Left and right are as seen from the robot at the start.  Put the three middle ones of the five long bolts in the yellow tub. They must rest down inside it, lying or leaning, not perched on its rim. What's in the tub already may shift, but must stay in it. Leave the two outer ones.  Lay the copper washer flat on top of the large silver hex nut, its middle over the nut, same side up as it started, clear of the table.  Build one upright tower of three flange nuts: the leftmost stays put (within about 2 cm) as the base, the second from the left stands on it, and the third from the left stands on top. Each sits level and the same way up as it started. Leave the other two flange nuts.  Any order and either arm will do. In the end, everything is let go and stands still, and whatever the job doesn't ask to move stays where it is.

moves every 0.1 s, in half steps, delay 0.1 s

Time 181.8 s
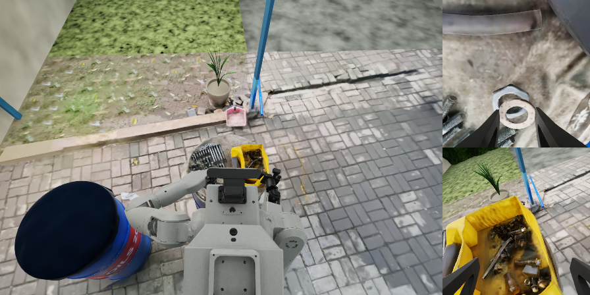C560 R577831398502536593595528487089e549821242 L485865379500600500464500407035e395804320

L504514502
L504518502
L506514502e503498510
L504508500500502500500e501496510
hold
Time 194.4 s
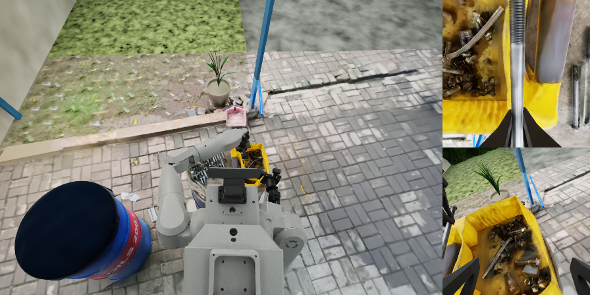C560 R577831398502536593595528487089e549821242 L538841434501600499401501486010e446778379

L567516478502514500491e551490511
L557534486502512500491
L542538491500508500491
L522554493
L510562493
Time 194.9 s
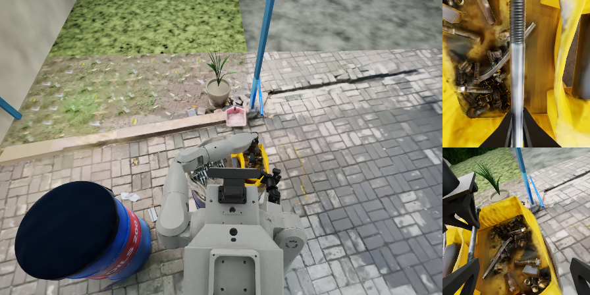C560 R577831398502536593595528487089e549821242 L551846430500600501400500496010e456778380

L500558500
L498546500
L500532500
L504522500
L506518502
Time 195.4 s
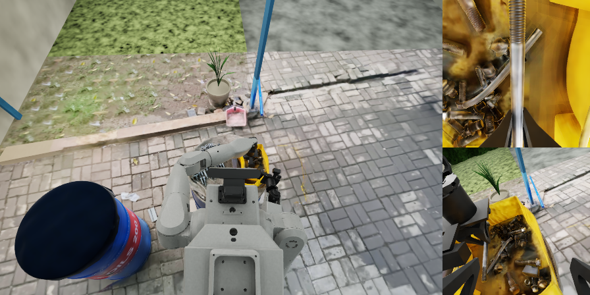C560 R577831398502536593595528487089e549821242 L551859430499600500400499496010e459782377

L506518500
L504518500
L502516500
L502518498
L502516498
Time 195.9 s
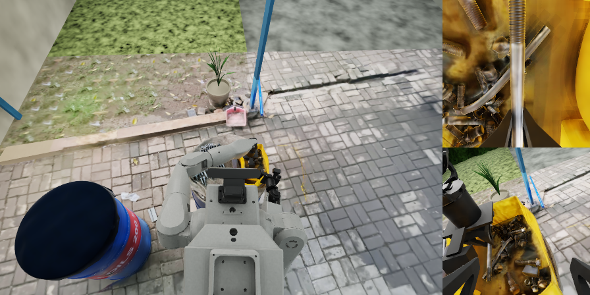C560 R577831398502536593595528487089e549821242 L551862430500600500400500496010e461783376

L504512500
L504506500500500498517
L504502500500500498517
L502500500500500500515
hold
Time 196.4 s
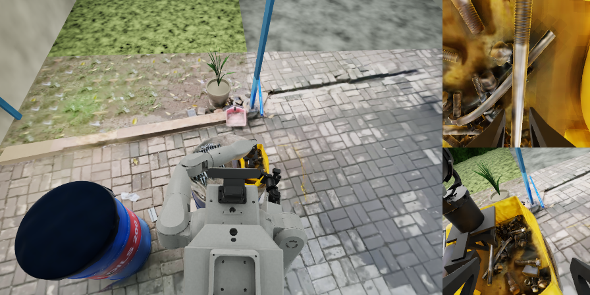C560 R577831398502536593595528487089e549821242 L552865429500600500400500496025e461784376

hold
hold
hold
hold
hold
hold
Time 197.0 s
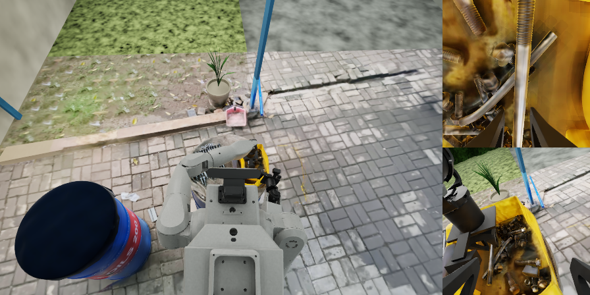C560 R577831398502536593595528487089e549821242 L552864429500600500400500496025e461783376

hold
L498470502
L498440502
L502400502
L499380510
L471406518
L445440524
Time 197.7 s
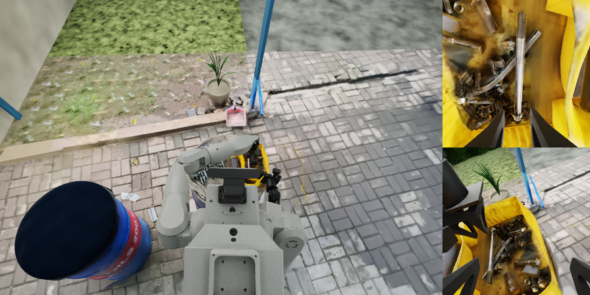C560 R577831398502536593595528487089e549821242 L552846429500600500400500497025e457779379

L427466525
L417492523
L421498523500496500500
L423500523
L449500515
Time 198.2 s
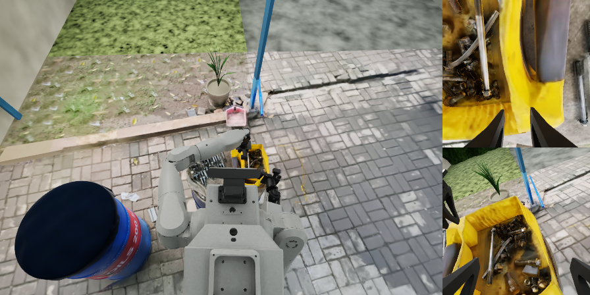C560 R577831398502536593595528487089e549821242 L536841435500600500400500496025e444775380

L447506515500492500493
L441510518500488500493e458490497
L431512520500486498495e451490493
L443508518500490500500
L441512520500486502500
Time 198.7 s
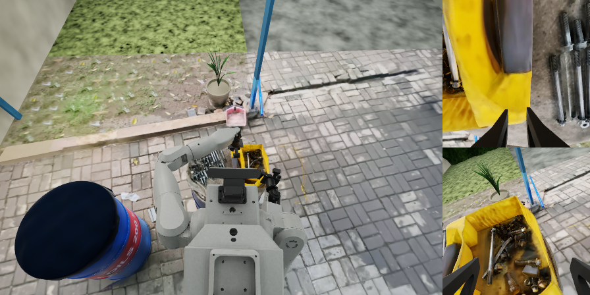C560 R577831398502536593595528487089e549821242 L523842439500600500401500489018e434773379

L439516520500484500500
L433518522500482498500
L447516515500486500500
L439520516498484502500
L437522518498482500500
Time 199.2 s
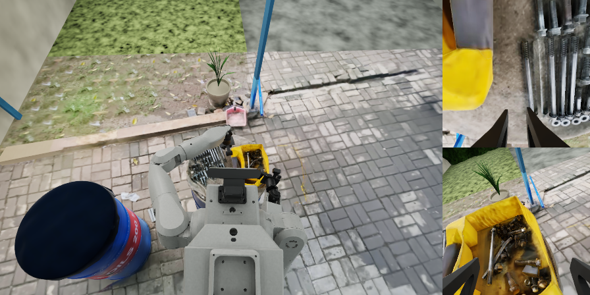C560 R577831398502536593595528487089e549821242 L508846444499600500403499476018e425773376

L431522520500480498500
L447518515500486500500
L453536511500492502500
L468548508
L480552503500498498500
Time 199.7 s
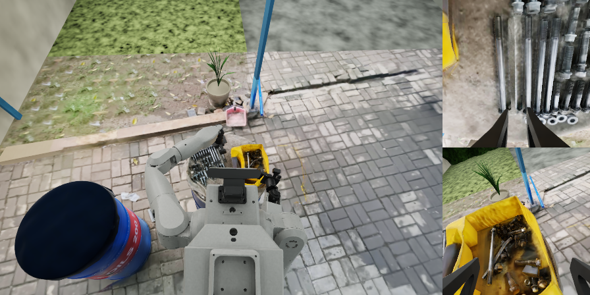C560 R577831398502536593595528487089e549821242 L497852449500600501406501466018e421775374

L480548499
L482534501
L492526501
L500522500
L504520498
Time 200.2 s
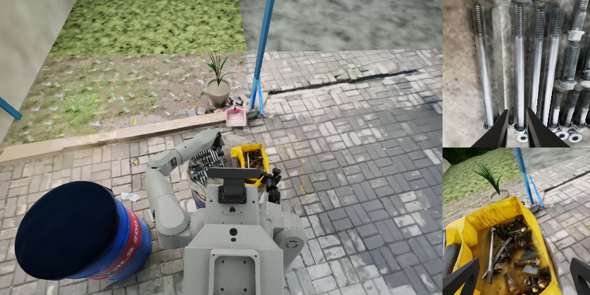C560 R577831398502536593595528487089e549821242 L493860449501600501406501465018e421777372

L504520496
L500522496
L498522496
L498520498
L502514498
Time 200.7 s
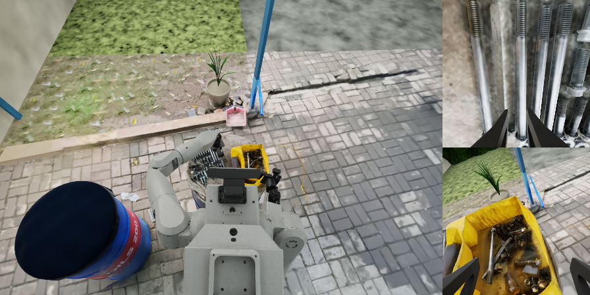C560 R577831398502536593595528487089e549821242 L493863449501600501406501465018e423779372

L502508498e508512495
L502504498e506510496
L502506496
L498504496
hold
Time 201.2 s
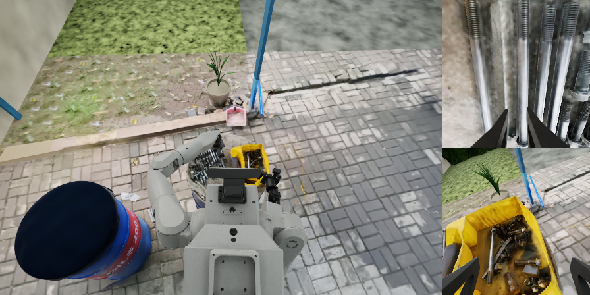C560 R577831398502536593595528487089e549821242 L494865449501600501406501465018e423780371

hold
L498490498
L498480498
L496476498498496500500
L492478501498494500500
L492492505
L494506504
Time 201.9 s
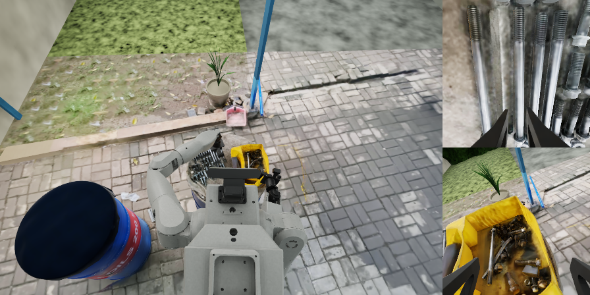C560 R577831398502536593595528487089e549821242 L493862448500600499407500464018e423780371

L498514500
L498516500
L502518498
L504516498
L502510498
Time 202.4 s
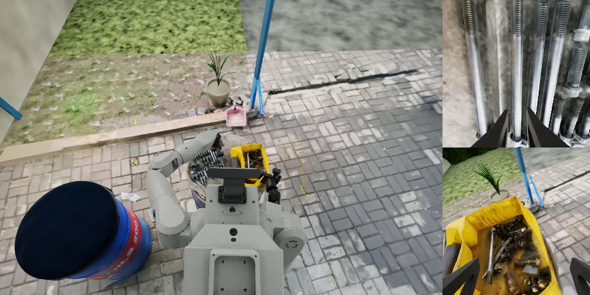C560 R577831398502536593595528487089e549821242 L492864449500600500407500463018e423780371

L502504498
hold
hold
L500510500
L502518500502498500500
L500522498
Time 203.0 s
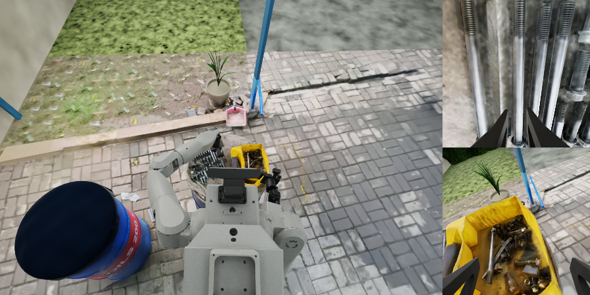C560 R577831398502536593595528487089e549821242 L492865449501600500407501463018e423781371

L502524496
L502520498
L502514500
L500508498
L500506498
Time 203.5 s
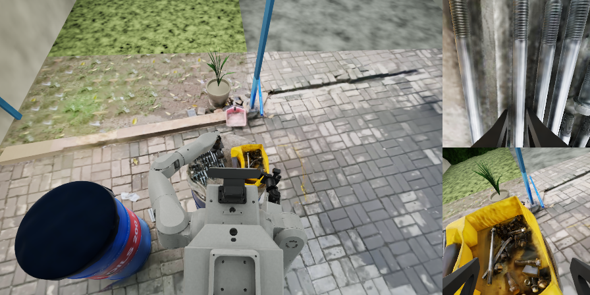C560 R577831398502536593595528487089e549821242 L493869449500600500407500462018e425782371

L500504498
hold
L500504500500500500482
L500504500500500500482
L498502498500500502491
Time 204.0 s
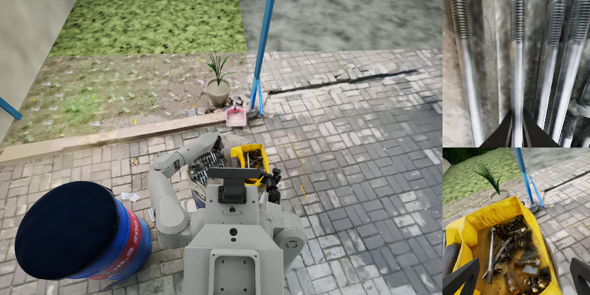C560 R577831398502536593595528487089e549821242 L493870449501600501407501462009e425782371

L498502498498500502491
L498502498498500502491
L496492502
L494482506
L493454508
L497430510
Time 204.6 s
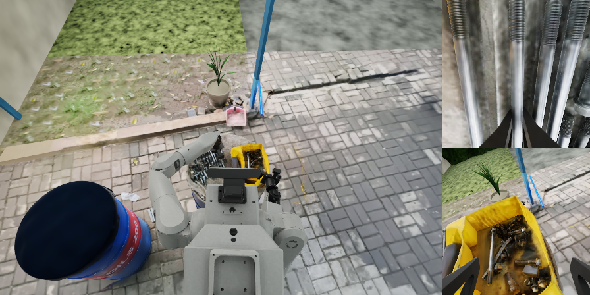C560 R577831398502536593595528487089e549821242 L492869448499600499407499462009e425782371

L499440514
L497468514
L498492504
L498502496
L498502496
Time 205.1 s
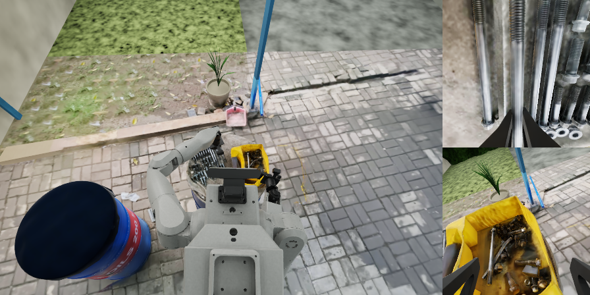C560 R577831398502536593595528487089e549821242 L492860451500600500407500463009e423778372

hold
hold
hold
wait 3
L516476497
L530454492
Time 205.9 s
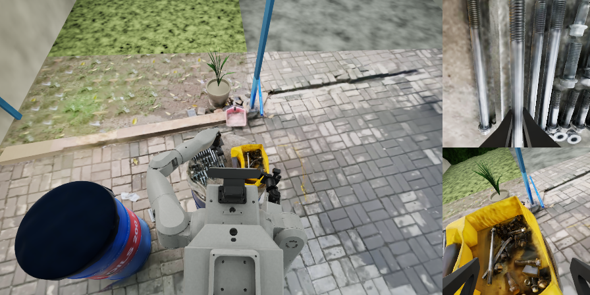C560 R577831398502536593595528487089e549821242 L492861449499600499407499463009e423778372

L555428486502504498491
L571412485502506498491
L579428483502508496491
L581450483502510496491
L575466479502512498491
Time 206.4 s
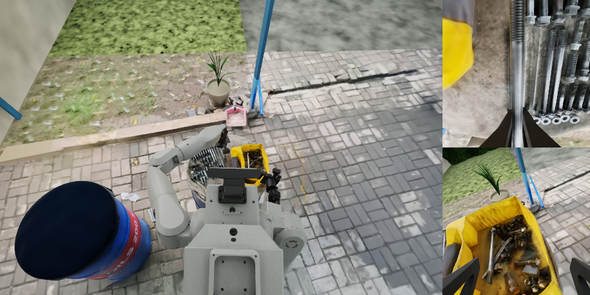C560 R577831398502536593595528487089e549821242 L504845446499600500406499466009e425775375

L575482475500514500491
L579490475500516500491
L583492475500516500491
L555494484500512500491
L551496485500512500491
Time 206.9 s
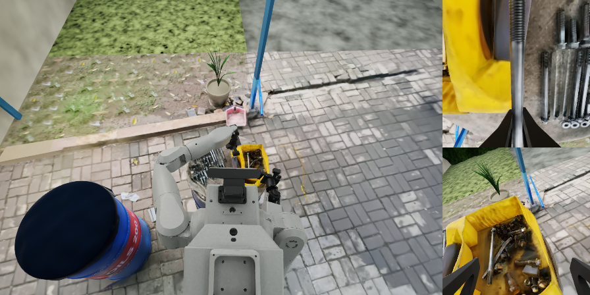C560 R577831398502536593595528487089e549821242 L524841439500600500403500477009e435775378

L555498484500514500491
L569498480500516500491
L555498484500512498491e535488514
L559496482500512498491e539486514
L563492486502512500491
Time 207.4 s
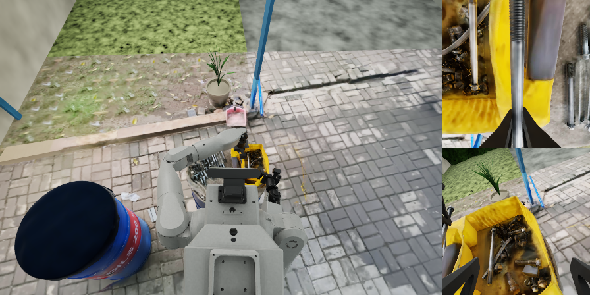C560 R577831398502536593595528487089e549821242 L535841435500600499401500487009e443774380

L571492485502516500491
L555494484500512498491
L555514480500512498491
L553532483500512500491
L551540485500512502491
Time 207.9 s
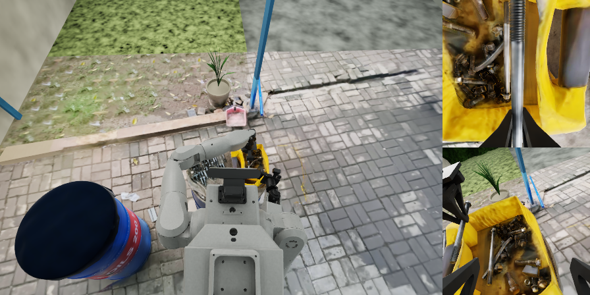C560 R577831398502536593595528487089e549821242 L547841432500600500400500496009e452774382

L539552483498508500491
L523558488
L504562496
L494556500
L496536500
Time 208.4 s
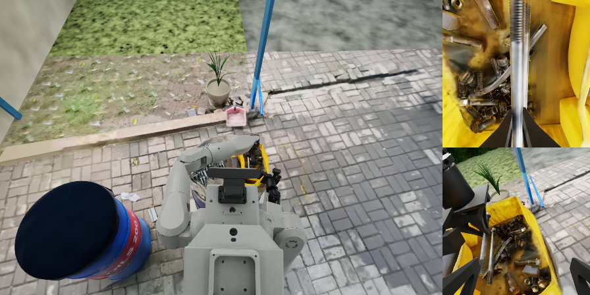C560 R577831398502536593595528487089e549821242 L553853430500600500400500501009e460778380

L502526500
L508520499e509520487
L510520497e511522485
L506524494
L501526492
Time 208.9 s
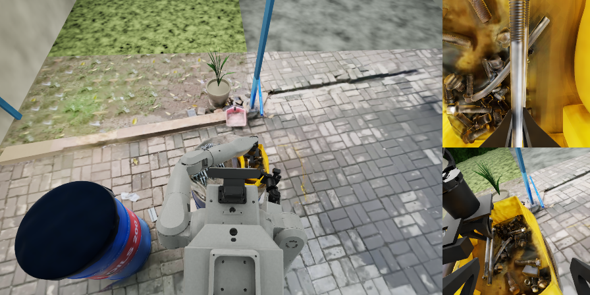C560 R577831398502536593595528487089e549821242 L553858431500600500400500500010e462781377

L502520496
L504518500
L504514500
L504508498500500498517
L504504498500500498517
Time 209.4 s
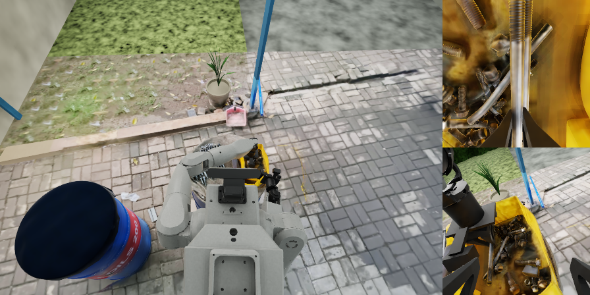C560 R577831398502536593595528487089e549821242 L552863431500600500400500500010e463783376

L502504500500500500515
L502504500
L502504498
L502504498
L502504498
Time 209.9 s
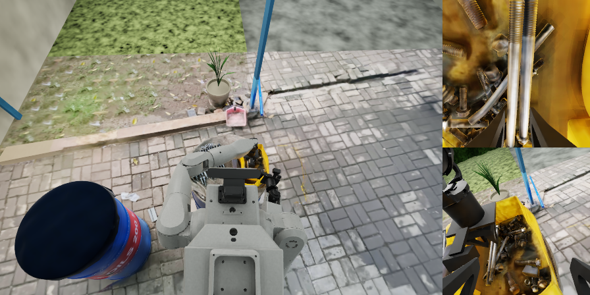C560 R577831398502536593595528487089e549821242 L553863431500600500400500500025e462782377

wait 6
L500472500
L500446500
L500412500
L497386510
L463400520
L432424528
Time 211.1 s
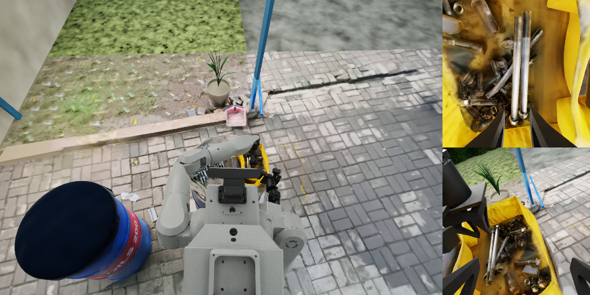C560 R577831398502536593595528487089e549821242 L553847430500600499400500501025e458779379

L408466530
L402494528
L413504522500496502500
L423504517500494500493
L425508517500490500493
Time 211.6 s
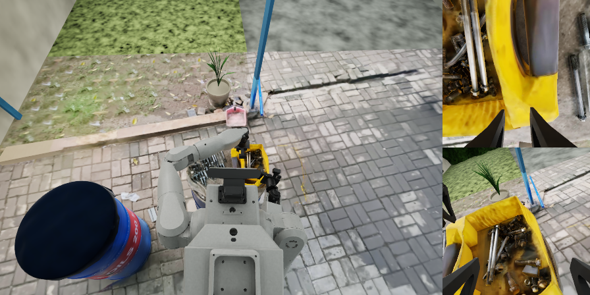C560 R577831398502536593595528487089e549821242 L534840436499600501400499498024e442774380

L427510517500488500495
L425512519500486500500
L421514519500482500500
L423516519500482500500
L425518517498482500500
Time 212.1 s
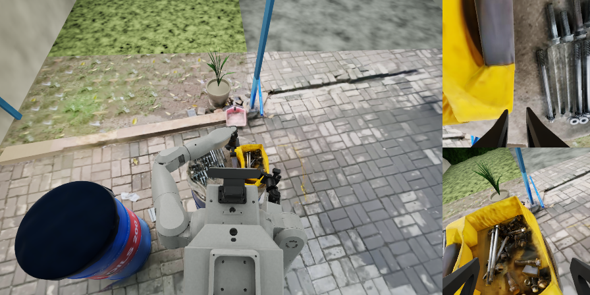C560 R577831398502536593595528487089e549821242 L517843440500600501401500488018e431774377

L425518517498480500500
L427516519500480500500
L423520521500482500500
L421522521500482500500
L423524519500482500500
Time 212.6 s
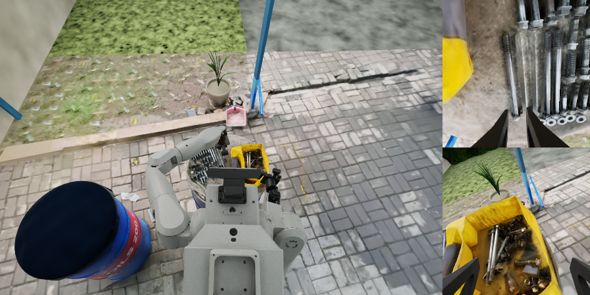C560 R577831398502536593595528487089e549821242 L501847445500600500404500474018e421775374

L441538514500488500500
L460548509500494500500
L474550504
L486542499
L492530499498500500500
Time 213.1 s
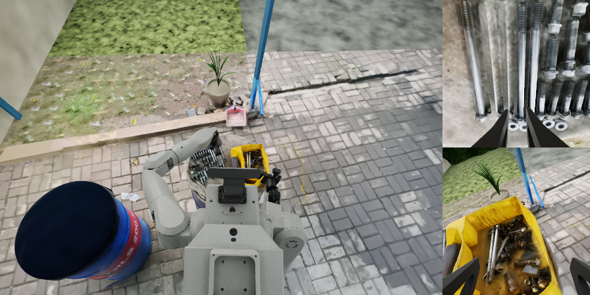C560 R577831398502536593595528487089e549821242 L489856448500600501406501466018e417777371

L496522500
L498520500
L502518500
L502518498
L502518496
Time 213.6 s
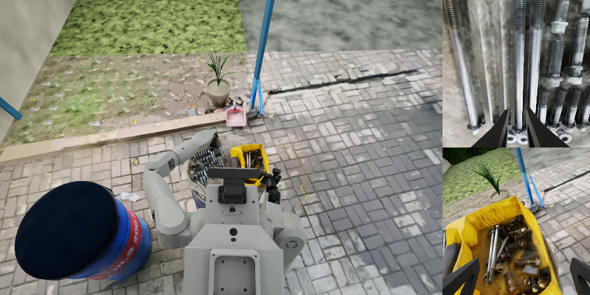C560 R577831398502536593595528487089e549821242 L488862448500600501406501465018e418779370

L500518498
L500516498
L500510498
L502506498
hold
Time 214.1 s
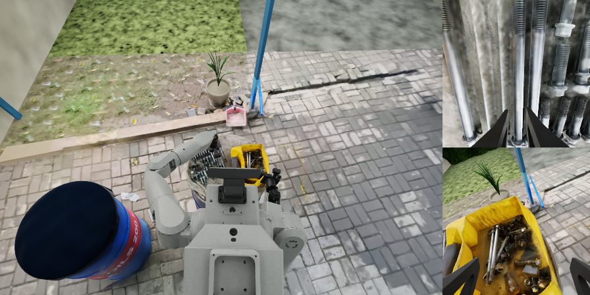C560 R577831398502536593595528487089e549821242 L488865448500600500406500465018e419780370

hold
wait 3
L498508498
L498514498
L498520498
L500520498
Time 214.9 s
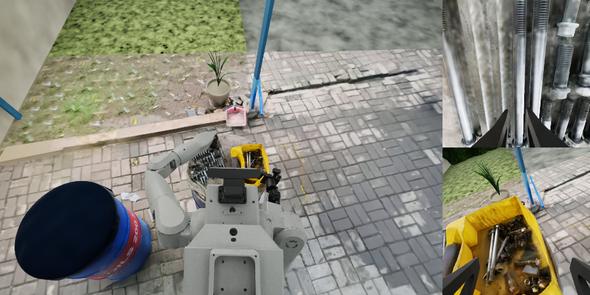C560 R577831398502536593595528487089e549821242 L488866448500600501406501465018e420780370

L502514498
L498514496
L498510498
L496506500
hold
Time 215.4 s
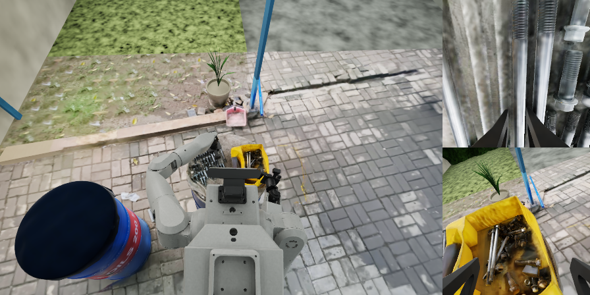C560 R577831398502536593595528487089e549821242 L488869448501600500406501465018e421782369

hold
L498500500500498500482
L498502500500498500482
L498500500500498500491
L498500498498500500491
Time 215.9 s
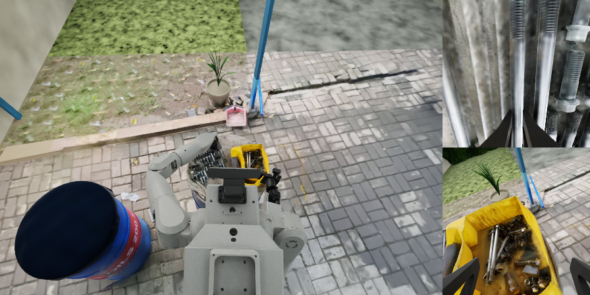C560 R577831398502536593595528487089e549821242 L488870448501600500406501466010e421781369

L498500498498500500491
L494490504
L493480508
L493452510
L497428510
L499438516
L499464516
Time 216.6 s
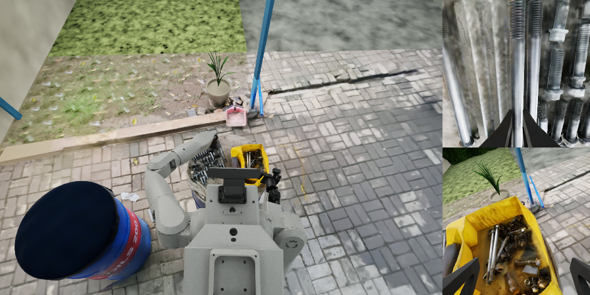C560 R577831398502536593595528487089e549821242 L487863448500600499406499466010e420780370

L500490506
hold
hold
hold
hold
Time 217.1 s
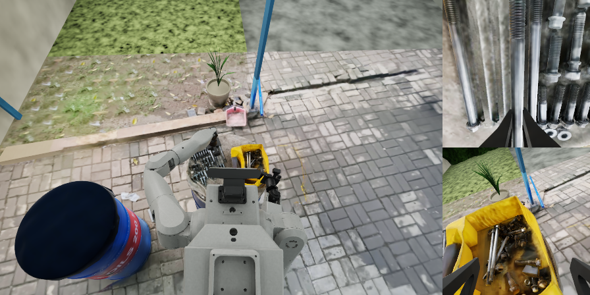C560 R577831398502536593595528487089e549821242 L487861449501600500406500466010e419778371

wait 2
L514474497
L530450492
L559424486
L581410487504504498491
L587428484504508498491
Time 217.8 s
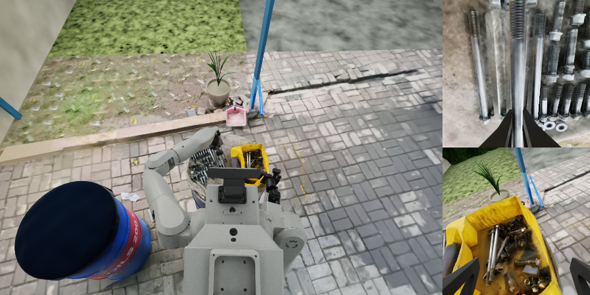C560 R577831398502536593595528487089e549821242 L494850446499600499406498465010e420776372

L587452482502512498491
L579468479500512498491
L549482485500506500491
L551490485500508500491
L563494484500512500491
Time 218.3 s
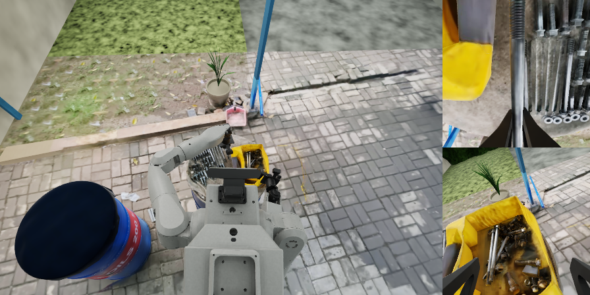C560 R577831398502536593595528487089e549821242 L511842443500600500404500472010e427774376

L575494479500514500491
L561496482500510498491
L559496484500512498491
L561496484500512500491
L571496483502514500491
